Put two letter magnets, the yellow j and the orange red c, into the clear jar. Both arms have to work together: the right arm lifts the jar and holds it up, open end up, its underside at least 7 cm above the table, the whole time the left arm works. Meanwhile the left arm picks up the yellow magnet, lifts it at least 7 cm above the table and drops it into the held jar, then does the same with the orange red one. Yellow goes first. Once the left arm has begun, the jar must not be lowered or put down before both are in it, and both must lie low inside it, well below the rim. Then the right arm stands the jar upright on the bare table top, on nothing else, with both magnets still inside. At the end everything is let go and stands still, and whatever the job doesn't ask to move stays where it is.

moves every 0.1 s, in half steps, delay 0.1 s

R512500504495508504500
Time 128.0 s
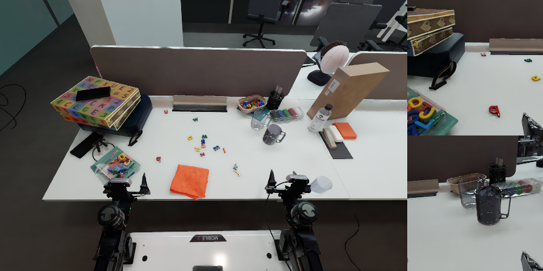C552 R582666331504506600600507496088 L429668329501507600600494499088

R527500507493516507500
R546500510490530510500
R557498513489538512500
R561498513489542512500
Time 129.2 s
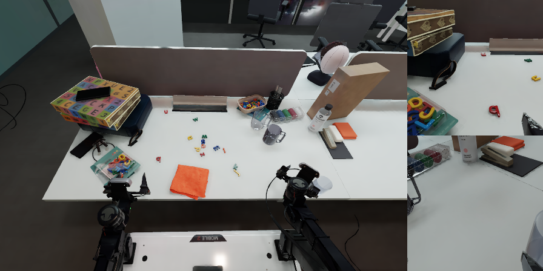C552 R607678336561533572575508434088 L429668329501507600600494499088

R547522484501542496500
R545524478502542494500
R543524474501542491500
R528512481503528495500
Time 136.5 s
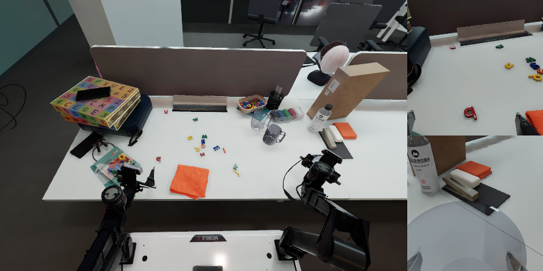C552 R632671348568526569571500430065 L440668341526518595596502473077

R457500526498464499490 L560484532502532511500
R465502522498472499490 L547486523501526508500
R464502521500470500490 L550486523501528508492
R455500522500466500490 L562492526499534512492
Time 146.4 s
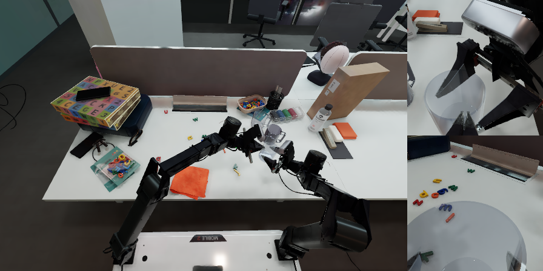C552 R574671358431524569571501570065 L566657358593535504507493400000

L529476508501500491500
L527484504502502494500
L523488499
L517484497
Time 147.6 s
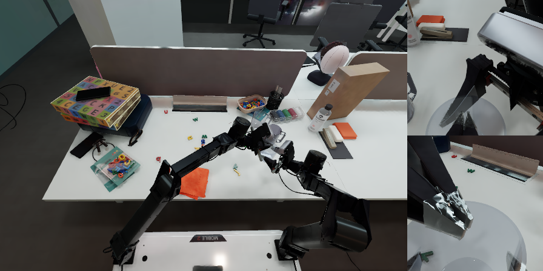C552 R574671358431524569571501570065 L575658362594534505508493401000

L501478496
L502476494
L500478493
L500484493
L501488496
L500490497
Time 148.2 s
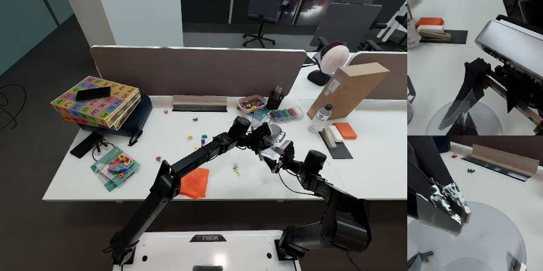C552 R574671358431524569571501570065 L575656361594533504507493400000

L500492500
L500494500
hold
hold
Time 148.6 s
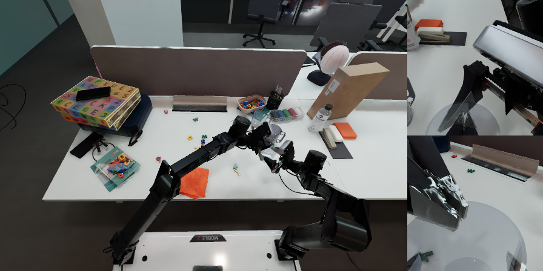C552 R574671358431524569571501570065 L575655361595532504507494400000

hold
L474496499500500500526
L446492497499500502526
L430498500505510506518
L426512502511518512500
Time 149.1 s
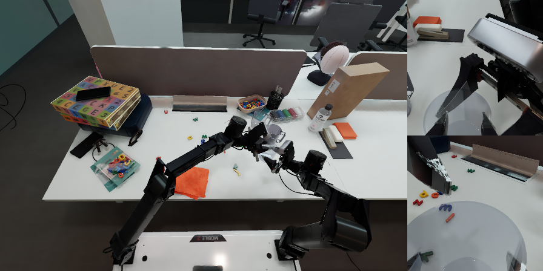C552 R574671358431524569571501570065 L567653360594533503505494400026

L436528497509520516500
L444550490506522519500
L446560487508524520500
L449560486507522517500
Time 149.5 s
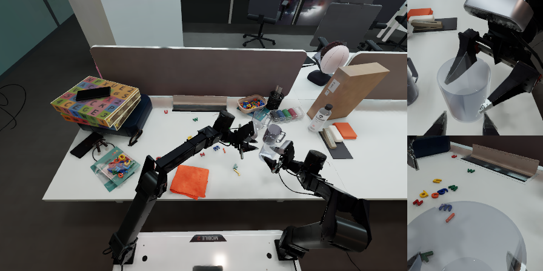C552 R574671358431524569571501570065 L556658360591542493492500400026

L451566490507522517500
L454572492509524518500
L461570490507524517500
L464582489505524521500
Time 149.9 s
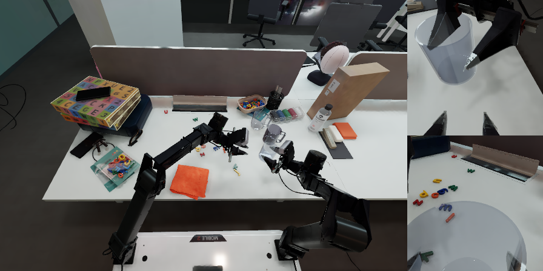C552 R574671358431524569571501570065 L548668360585551485480505402026

L464586489505526521500
L466582489505524518500
L471582489505524518500
L477576491505522518500
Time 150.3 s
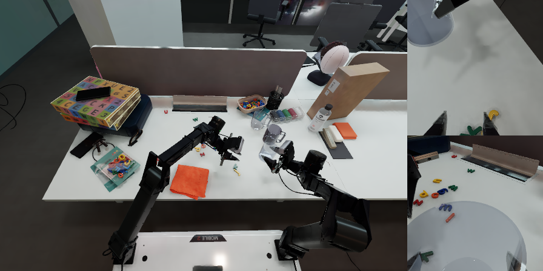C552 R574671358431524569571501570065 L544680359577560476465507407026

L478572490505520518500
L480564491503516517500
L483552493501512513500
L487546494499510512500
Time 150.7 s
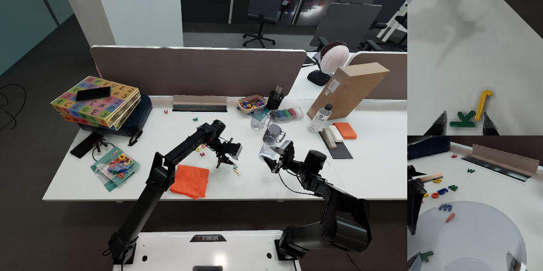C552 R574671358431524569571501570065 L542689358569566472455509411026

L489540495499508512500
L487536494498506510500
L489534492499506509500
L491534492497506508500
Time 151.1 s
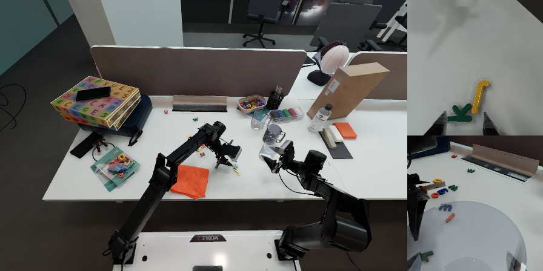C552 R574671358431524569571501570065 L541693358566569470452509413026

L491534492497506508500
L491534492496506509500
L490526493497504508500
L491520492495502507500
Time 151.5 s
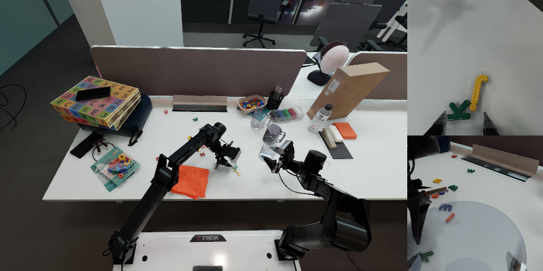C552 R574671358431524569571501570065 L541696358564570469449509414026

L491516492495500507500
L493514493497500505500
L493514493497500505500
L496508495
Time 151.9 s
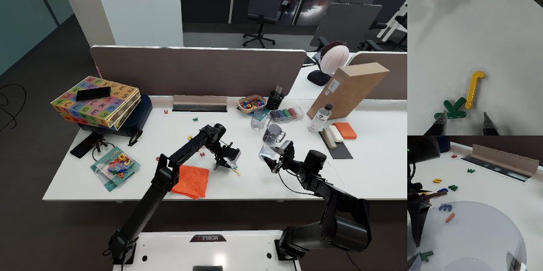C552 R574671358431524569571501570065 L541698358563571469449507414026

L496504495
L498502496
L497504498
hold
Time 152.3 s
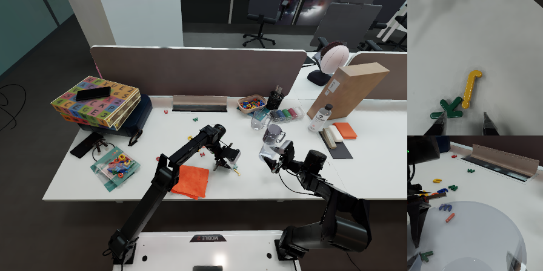C552 R574671358431524569571501570065 L540698357562571468449506414026

hold
hold
L509502494500500503500
L519504487499500504500
L528510481500500507500
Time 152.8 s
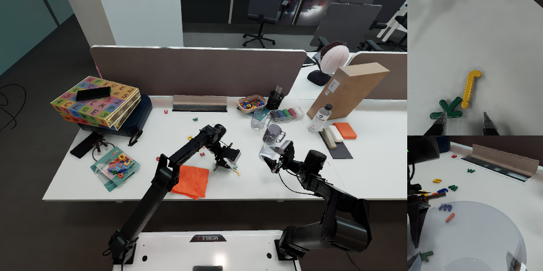C552 R574671358431524569571501570065 L542697357562572469449507414026

L526522479499500509500
L516522487500498507500
L509522494
L506522502
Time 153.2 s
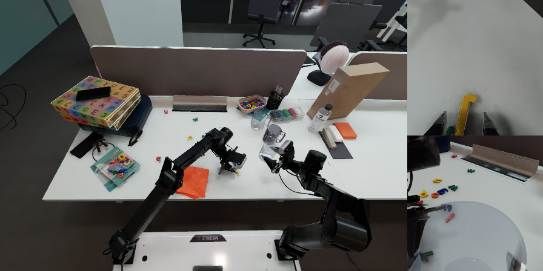C552 R574671358431524569571501570065 L546701353558575468448504415026

L508514503
L506510502
L504510501
L505508503
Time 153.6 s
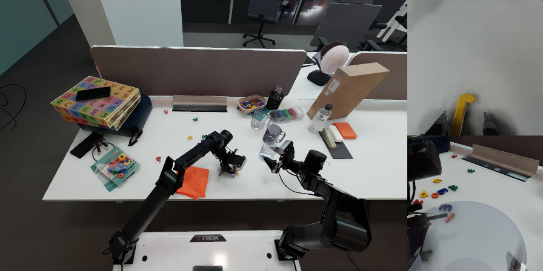C552 R574671358431524569571501570065 L546704353558575469448504414026

L505512503
L503512502
L502514501
L500514500
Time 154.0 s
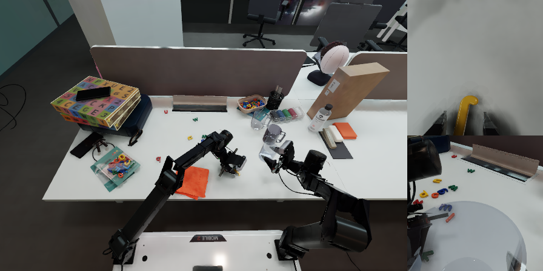C552 R574671358431524569571501570065 L547704353560574469448506414026

L499514502
L499514502
L497514500
L497514500
L499514502
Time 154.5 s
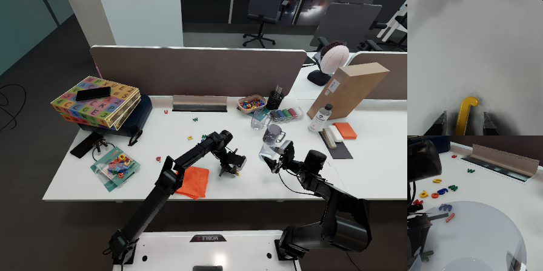C552 R574671358431524569571501570065 L547704353560573469449506414026

L499512502
L497512500
L497512500
L497512500
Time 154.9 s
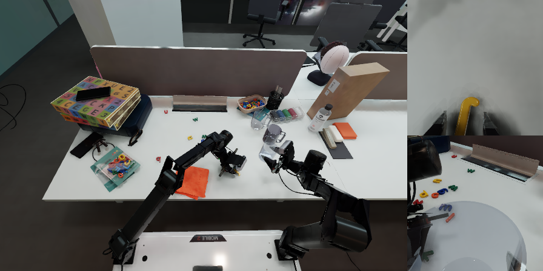C552 R574671358431524569571501570065 L547704353560574469449506414026

L497512500501500506474
L497512500501500506474
L496510502499500504488
L495510504500498503495
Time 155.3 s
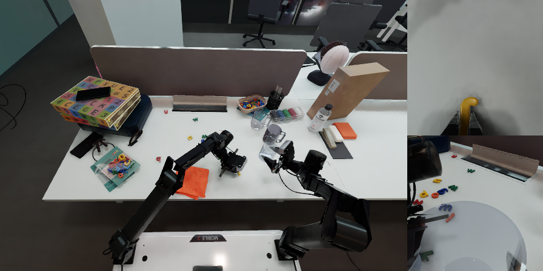C552 R574671358431524569571501570065 L547704353559574469448505415006

L496508502500500503495
L496508502500500503495
L496508502
L496508502
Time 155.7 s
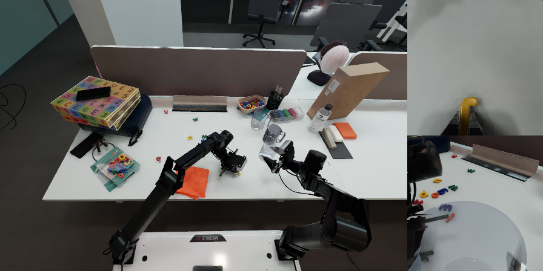C552 R574671358431524569571501570065 L547704353560574469448505414006

L496508502
L496508502
L496508502
L496508502
L496508502
L496508502
L497500500
L500492500
L500484500
L497476500
